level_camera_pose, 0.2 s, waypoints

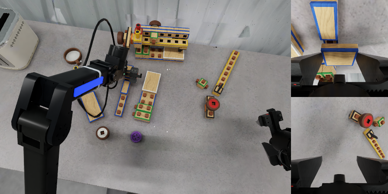R 361 574 110, 2 91 42, -29 -39 87, 70. L -89 707 393, 11 87 48, -98 1 21, 63. Camera 757, 0 93 37, 100 0 0
R590644278502591542471461587070 L478677348511587548402501521063

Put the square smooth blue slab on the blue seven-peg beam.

R590644278503591542471461587070 L478677347512586549403500522022
